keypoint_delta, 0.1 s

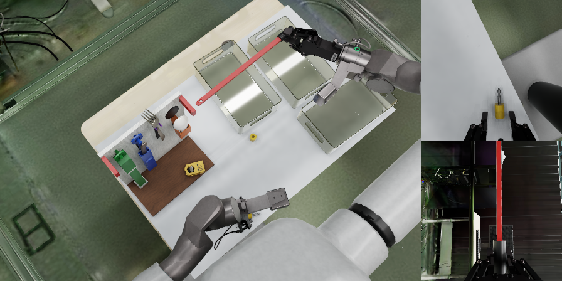R 193 905 571, -91 1 41, 0 -100 2, 18. L 103 1170 154, 34 94 8, 25 0 -97, 30. Camera 1206, 0 95 31, 100 0 0

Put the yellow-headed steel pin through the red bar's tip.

R500500500500482500500518500 L501507497499499506500500497
